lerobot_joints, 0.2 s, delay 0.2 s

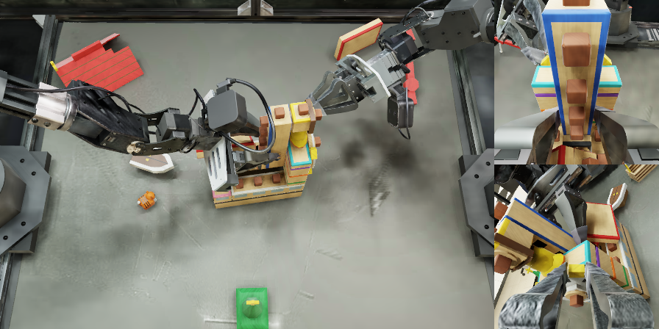R joints -44 3 42 83 65 99, 107 -84 168, -48 80 -35, 70 11 -70, 16. L joints 4 5 40 -12 -18 12, 58 -23 140, 14 -89 -44, -99 -15 0, 31. Camera -267 12 839, 38 0 -92, 1 -100 0
{"right_j1.pos": -44.4, "right_j2.pos": 2.6, "right_j3.pos": 41.6, "right_j4.pos": 83.1, "right_j5.pos": 64.6, "right_j6.pos": 99.3, "right_grip.pos": 29, "left_j1.pos": 3.6, "left_j2.pos": 5.2, "left_j3.pos": 39.5, "left_j4.pos": -12.5, "left_j5.pos": -18.4, "left_j6.pos": 12.0, "left_grip.pos": 57}

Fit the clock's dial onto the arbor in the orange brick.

{"right_j1.pos": -44.5, "right_j2.pos": 2.8, "right_j3.pos": 41.4, "right_j4.pos": 83.1, "right_j5.pos": 64.7, "right_j6.pos": 99.4, "right_grip.pos": 57, "left_j1.pos": 3.6, "left_j2.pos": 5.2, "left_j3.pos": 39.5, "left_j4.pos": -12.5, "left_j5.pos": -18.4, "left_j6.pos": 12.0, "left_grip.pos": 0}
